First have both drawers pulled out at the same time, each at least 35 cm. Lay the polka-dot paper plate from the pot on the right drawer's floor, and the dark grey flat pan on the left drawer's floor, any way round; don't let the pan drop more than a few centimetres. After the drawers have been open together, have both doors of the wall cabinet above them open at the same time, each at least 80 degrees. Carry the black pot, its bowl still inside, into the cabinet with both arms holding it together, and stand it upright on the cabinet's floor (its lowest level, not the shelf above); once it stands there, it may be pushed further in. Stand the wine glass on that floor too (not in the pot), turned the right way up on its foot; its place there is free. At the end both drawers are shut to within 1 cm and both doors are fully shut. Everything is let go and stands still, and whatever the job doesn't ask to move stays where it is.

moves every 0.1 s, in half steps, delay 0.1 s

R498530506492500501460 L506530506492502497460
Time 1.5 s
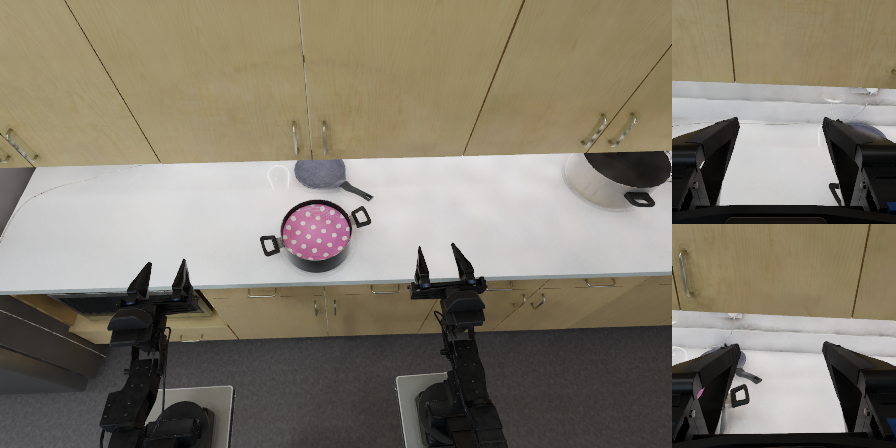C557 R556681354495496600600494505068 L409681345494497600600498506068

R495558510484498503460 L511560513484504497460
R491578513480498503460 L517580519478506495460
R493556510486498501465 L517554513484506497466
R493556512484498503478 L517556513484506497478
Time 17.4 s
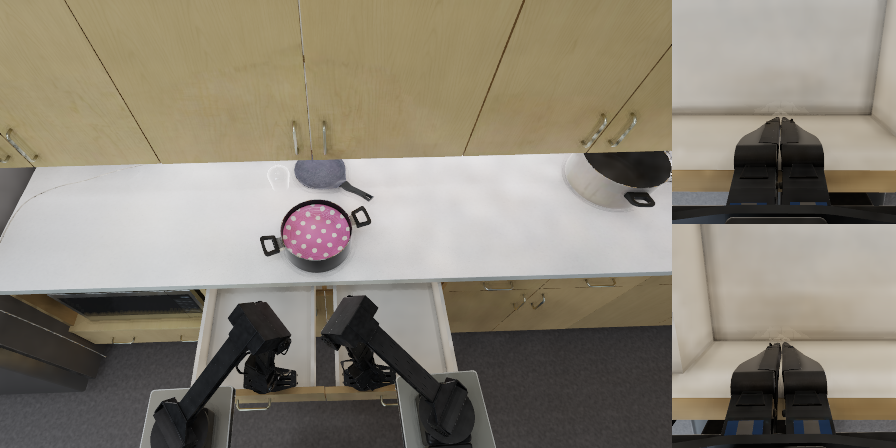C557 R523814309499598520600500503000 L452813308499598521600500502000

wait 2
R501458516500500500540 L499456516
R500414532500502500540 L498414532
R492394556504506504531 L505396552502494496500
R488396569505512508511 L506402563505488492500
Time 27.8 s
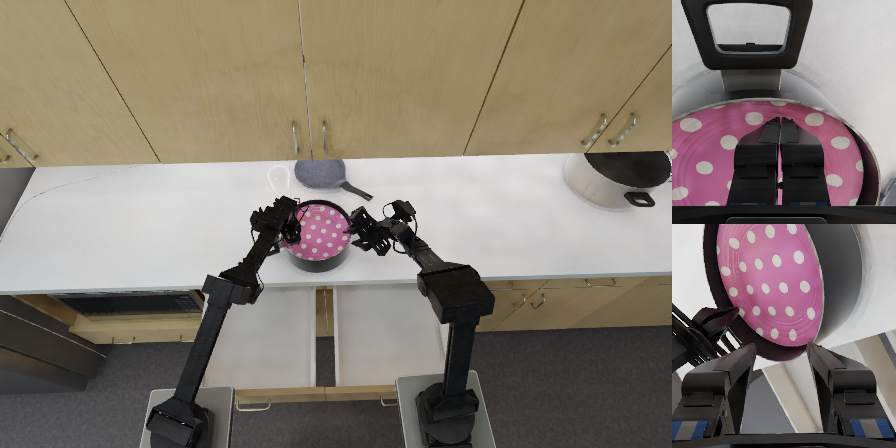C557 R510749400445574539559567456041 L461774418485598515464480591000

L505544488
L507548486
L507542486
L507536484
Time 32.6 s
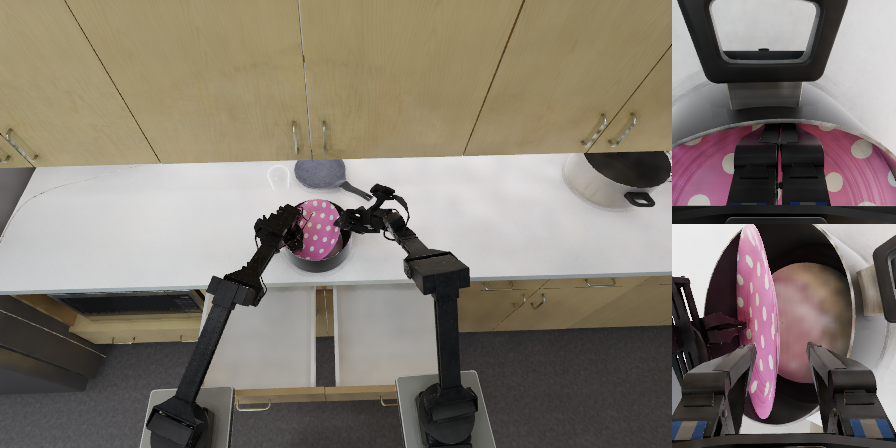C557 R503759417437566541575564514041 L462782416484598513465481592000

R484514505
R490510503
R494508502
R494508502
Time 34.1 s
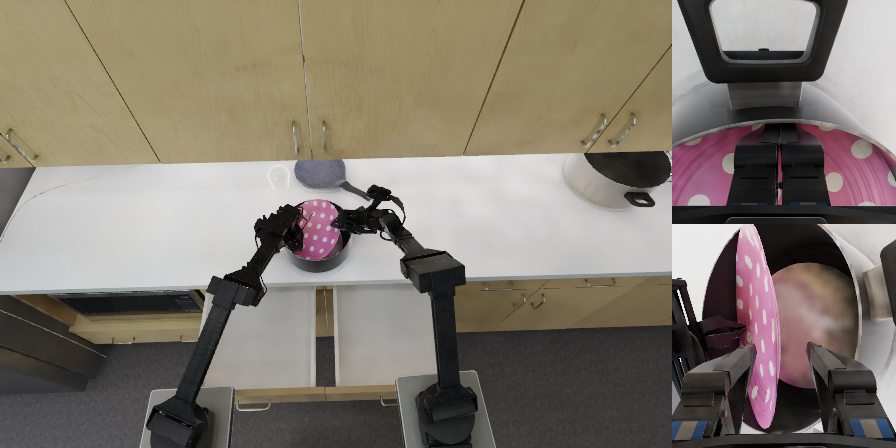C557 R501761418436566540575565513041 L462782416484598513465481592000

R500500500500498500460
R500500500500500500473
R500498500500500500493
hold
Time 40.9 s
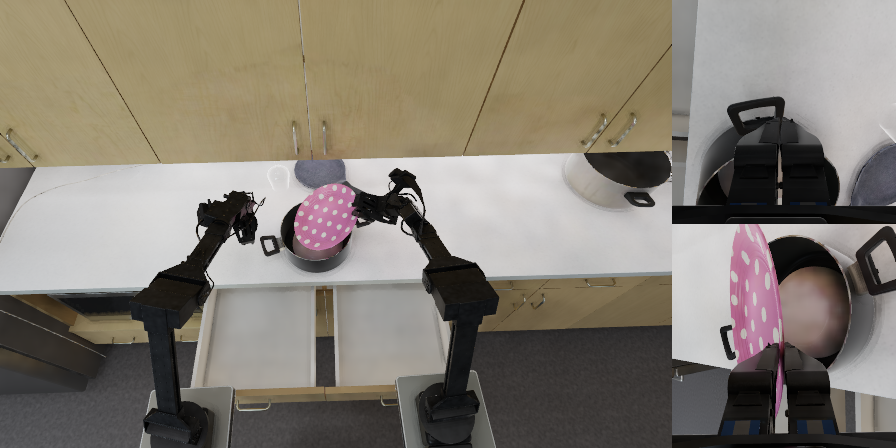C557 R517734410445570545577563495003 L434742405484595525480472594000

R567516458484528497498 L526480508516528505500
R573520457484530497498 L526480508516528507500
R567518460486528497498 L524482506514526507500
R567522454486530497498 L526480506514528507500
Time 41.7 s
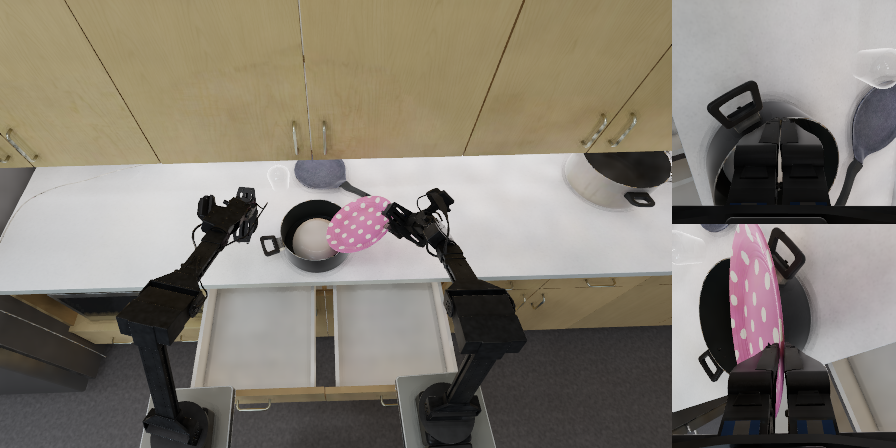C557 R540734397465577553570560461003 L438734408487588546511455589000

R541534449488524495498 L528484508516526507500
R534536442489520491498 L528486506514524507500
R533546430489522489498 L524486506513524509500
R535548420489522485498 L526482506515528509500
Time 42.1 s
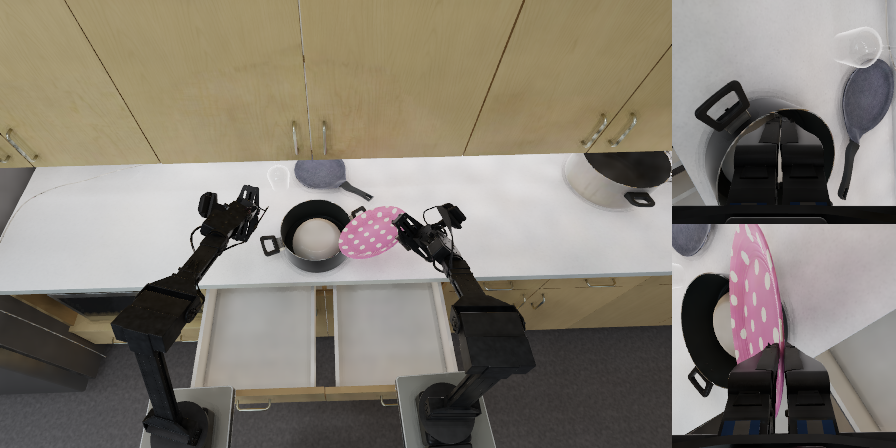C557 R547736388476580555565555448003 L440731409490582556526448581000

R525552415489518487498 L526482506515528509500
R516556411491514487498 L526482508513526509500
R510556410491512489498 L526482508513524509500
R504548432493508492498 L524488504512518507500
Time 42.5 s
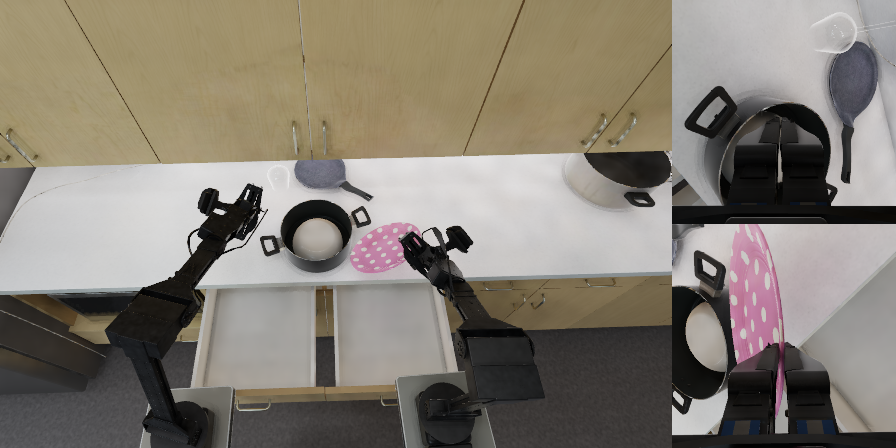C557 R552741374489582556561550439003 L442726411495576565541443571000

R504550430492506494498 L526490504512518507500
R505556420492506494498 L528488504511522509500
R506558412494508496498 L528486506513526511500
R502550430494504496498 L524490504512520507500
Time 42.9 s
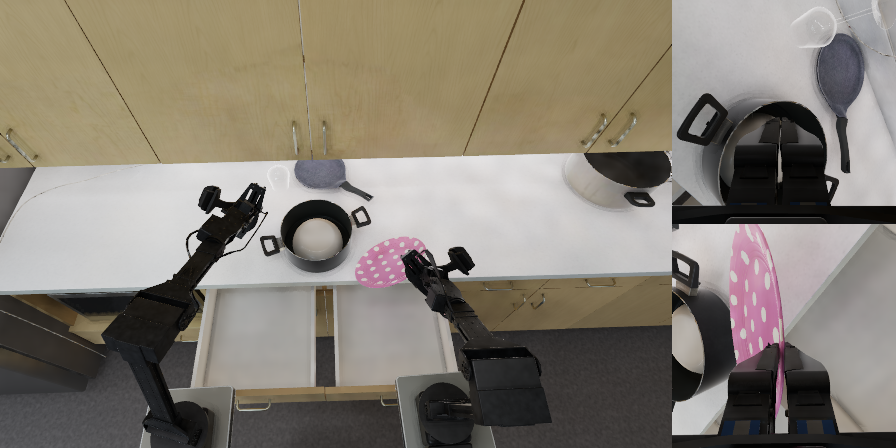C557 R554745364494581558558550436003 L444724411498572570551441563000

R503550428494504500498 L524488506512518507500
R503554418492506501498 L524488506511520509500
R506558408492508503498 L528484506515524511500
R505550428492506503498 L524488506511518509500
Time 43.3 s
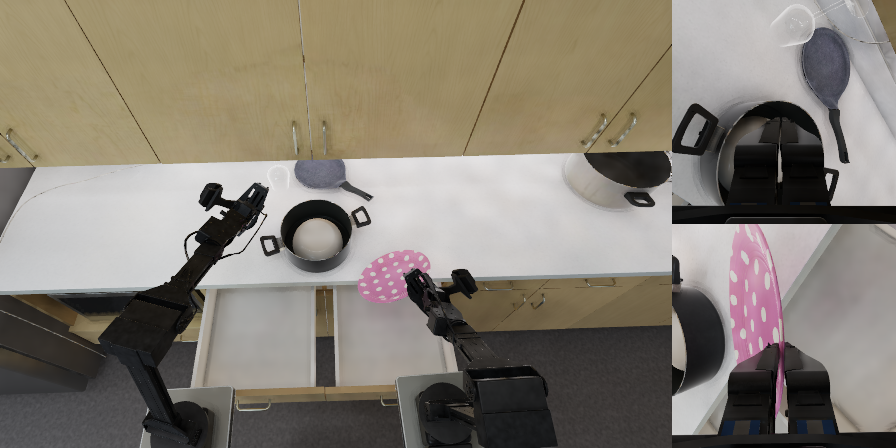C557 R555749353496580559554551434002 L445721413502566575560439552000

R505558428492508505498 L524490506511520509500
R505566428492512507498 L526486506515524511500
R502560440491506509498 L522492503512518507500
R500560438490500507498 L520490505510516507500
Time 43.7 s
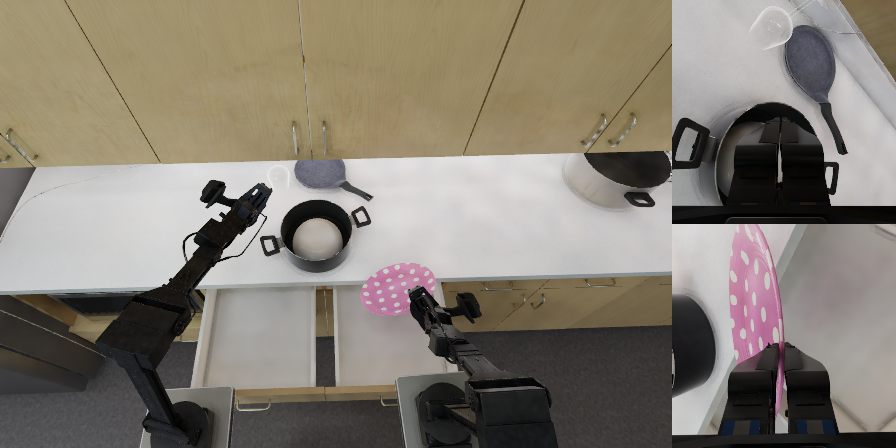C557 R556754345497579562545556431002 L448718414507560580569439540000

R502582440488496503498 L522484507515520511500
R504600444486496501498 L525478510521526513500
R501582454486498501498 L524484508517522511500
R500582462488500501498 L520482507517520511500
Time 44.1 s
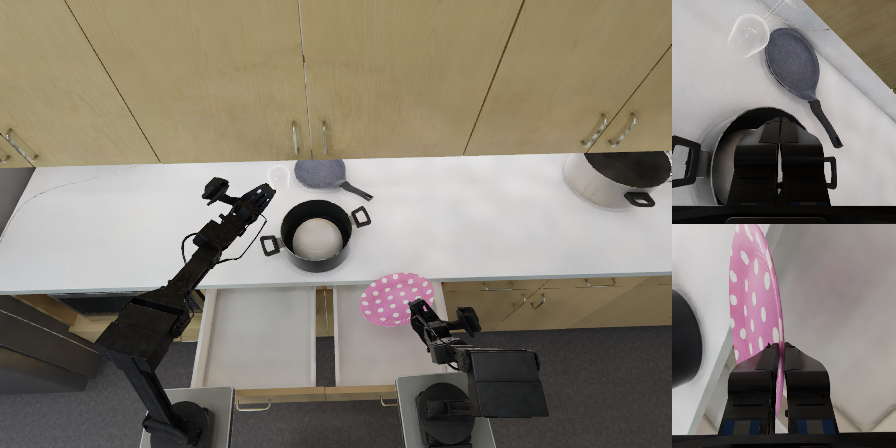C557 R556763342495579562546557431002 L450714415513553584576441526000

R498594466488500501498 L517480509519522513500
R498586468488500501498 L515482509515520511500
R498588470488500501498 L513484509515520511500
R498594474488500501498 L513484509517520511500
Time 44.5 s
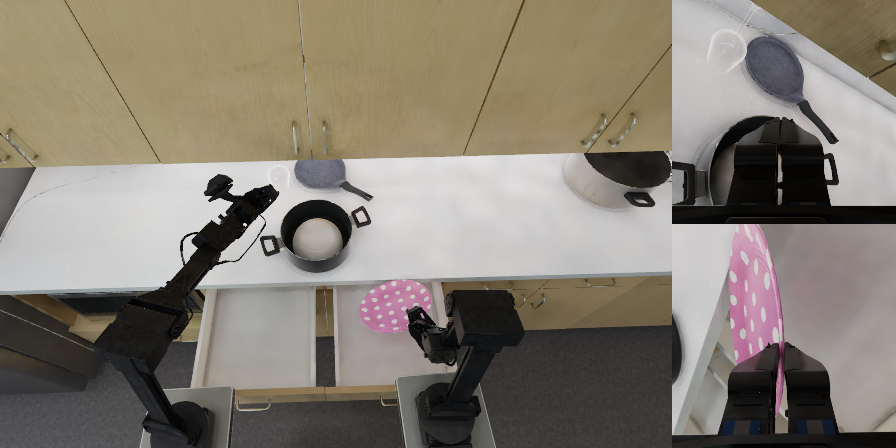C557 R556777341495579561546556431002 L453710416520545587584446508000

R498594476490500501498 L515484509517518509500
R499592486490500501498 L513480509519518511500
R498590498492500505498 L517480509521520513500
R500584500492502505498 L515482509519518511500
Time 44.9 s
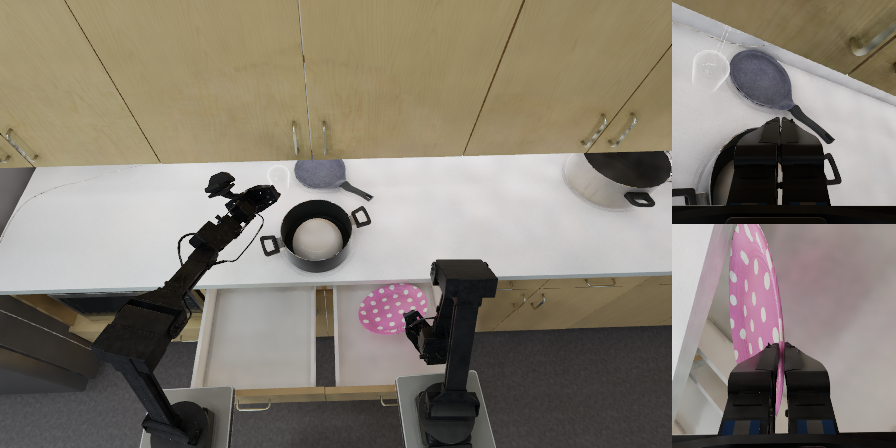C557 R556790346494578562545557432002 L455706418527536589588453492000

R499578508495502508498 L517480509519518509500
R497576516499502510498 L517484509519518511500
R497568512499500508498 L515486509519518511500
R497568514501500508498 L515486509521518511500
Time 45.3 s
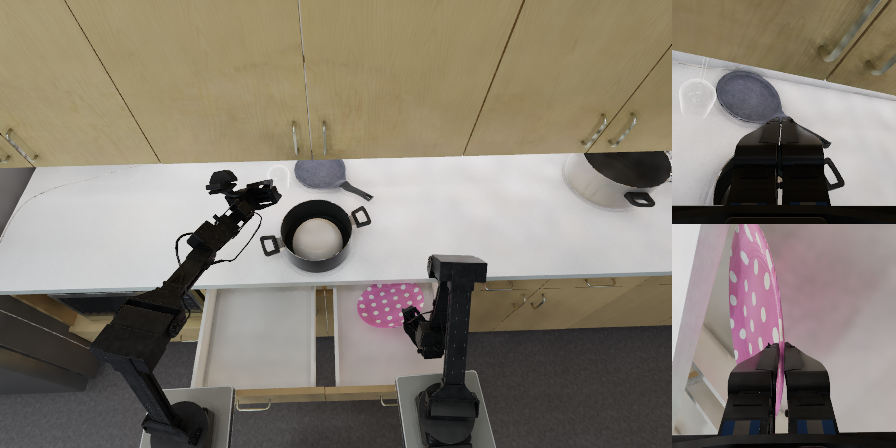C557 R557800355492575566543563435002 L457701418535527590589462477000

R497572518503500510498 L517488511521518513500
R497568514501500510498 L515494513517516511500
R495566508501500510498 L517494513519516511500
R494562500499500508498 L517494515519516511500
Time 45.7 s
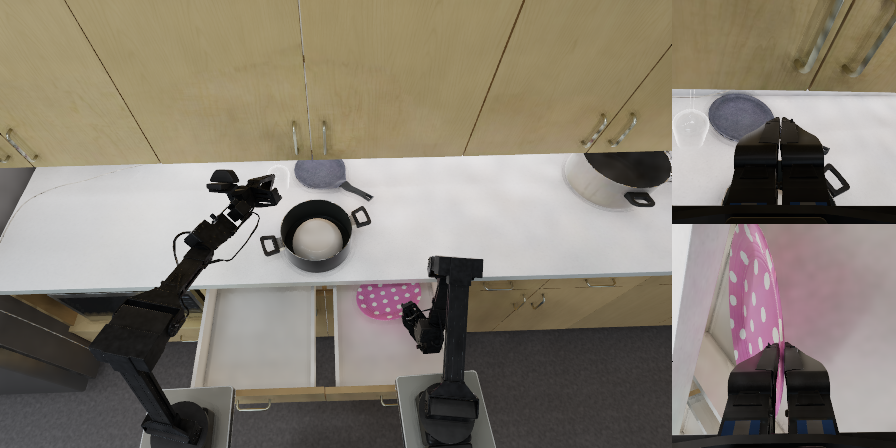C557 R557808364489569572541569440002 L459697419542518589589473464000

R492556494498500506498 L517494515519514509500
R493544484496500506498 L511502515512510505500
R493542478492500505498 L513500517514512507500
R494542476490500503498 L513498517518514507500
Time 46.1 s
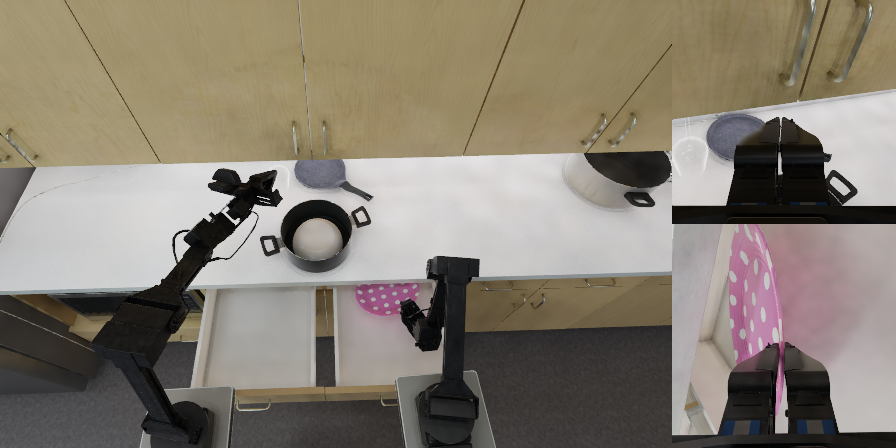C557 R557812368488566574540571442002 L461694420548511587587483454000

R494542474490500503498 L515494515517514509500
R494536468490500503498 L509502515512508505500
R492530463488500503498 L511504515510508505500
R492524461488500503498 L511506515512508505500
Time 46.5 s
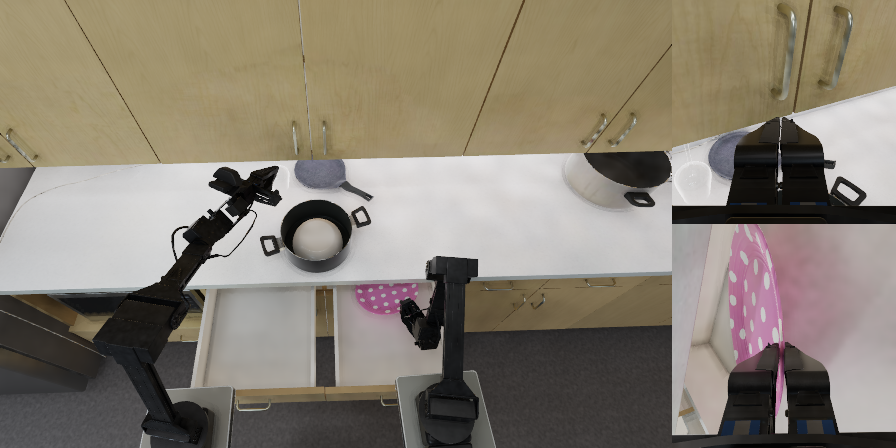C557 R557814369488566574540572442002 L462692421552507585585491449000

R492524461490500503498 L511500515514510505500
R492522461490500503498 L511502513514510505500
R492522461490500503498 L509504513510508503500
R494516470492500501498 L507508512506504500500
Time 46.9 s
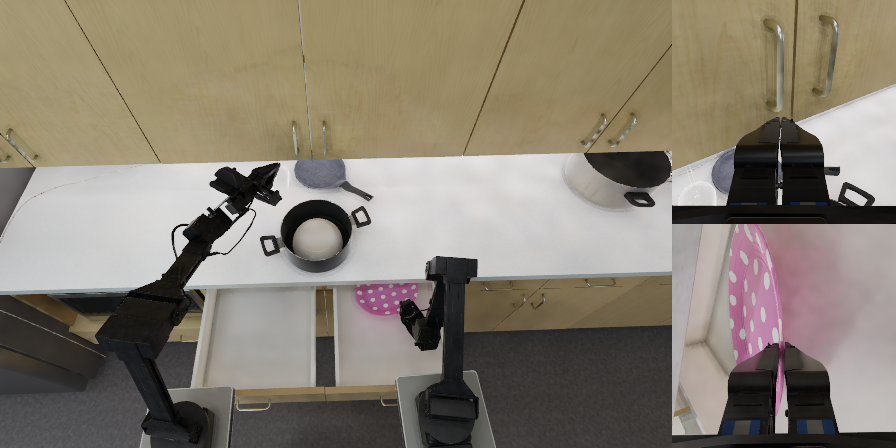C557 R557816367487568573539571441002 L463689422556501583583500444000

R495510478494500502498 L505512510
R497506484 L503514510
R497506488 L503516510
R498504494 L503514510
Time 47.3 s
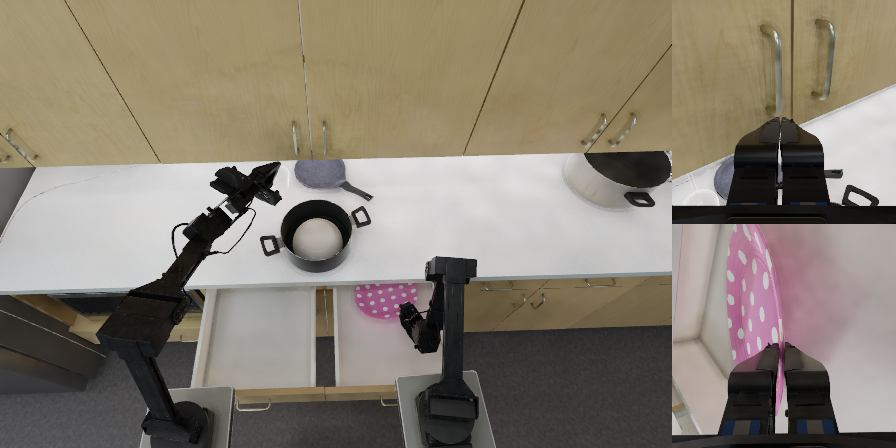C557 R557817365487569571539570440002 L463689422556500583582501444000

R498504494 L503516510
R498502496 L506510506
R498502496 L502504504
hold
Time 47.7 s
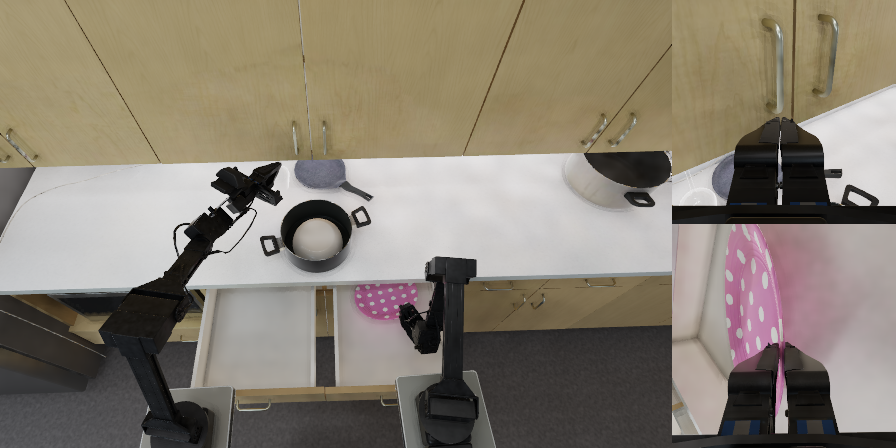C557 R556817365487569571538570440002 L464691423556500583583500444000

hold
hold
hold
R500500502500500500532 L502500500500500500534
R500500500500500500532 L502500500500500500534
